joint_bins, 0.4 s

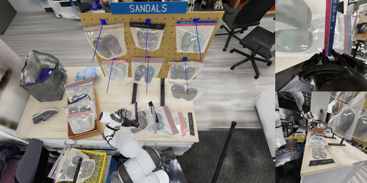R joints 6 4 6 -129 -39 103 -130, 444 -62 132, -21 -66 -72, -24 -68 69, 35. Camera 10 -1 1447, 48 -12 -87, -35 -94 -6

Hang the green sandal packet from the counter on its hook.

131 129 134 168 170 70 130 0
